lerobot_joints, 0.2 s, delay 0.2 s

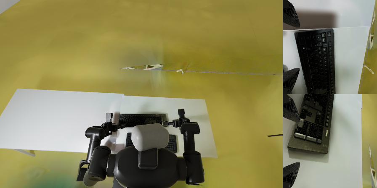R joints -7 -15 -2 -109 -1 75 39, 469 -220 84, 47 43 -77, 33 -90 -29, 92. L joints 8 21 9 -120 45 73 3, 414 220 82, 54 -35 -77, -17 -94 31, 92. Camera -111 40 1378, 56 0 -83, 4 -100 3
{"right_j1.pos": -6.8, "right_j2.pos": -15.3, "right_j3.pos": -2.0, "right_j4.pos": -109.4, "right_j5.pos": -1.4, "right_j6.pos": 75.1, "right_j7.pos": 39.5, "right_grip.pos": 100, "left_j1.pos": 8.1, "left_j2.pos": 21.3, "left_j3.pos": 8.9, "left_j4.pos": -119.8, "left_j5.pos": 45.2, "left_j6.pos": 73.1, "left_j7.pos": 2.6, "left_grip.pos": 100}

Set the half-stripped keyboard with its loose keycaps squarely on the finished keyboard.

{"right_j1.pos": -9.5, "right_j2.pos": -14.7, "right_j3.pos": -0.1, "right_j4.pos": -105.6, "right_j5.pos": -1.9, "right_j6.pos": 76.8, "right_j7.pos": 40.0, "right_grip.pos": 100, "left_j1.pos": 1.6, "left_j2.pos": 22.4, "left_j3.pos": 6.7, "left_j4.pos": -111.9, "left_j5.pos": 45.4, "left_j6.pos": 74.0, "left_j7.pos": -0.1, "left_grip.pos": 100}
